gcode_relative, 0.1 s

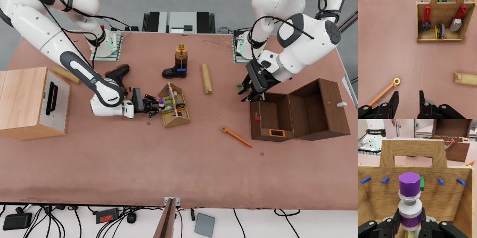R 472 -73 108, -24 88 -42, 97 26 0, 34. L 498 321 285, 9 -36 -93, -97 -24 0, 36. Camera 836 32 936, -32 -1 -95, -2 100 0

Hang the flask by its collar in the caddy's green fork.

T1 G91 G1 X-1.8 Y5.9 Z0.1 A0.0 B0.0 C0.0 S0.5
T2 G91 G1 X0.0 Y0.0 Z0.0 A0.0 B0.0 C0.0 S35.5
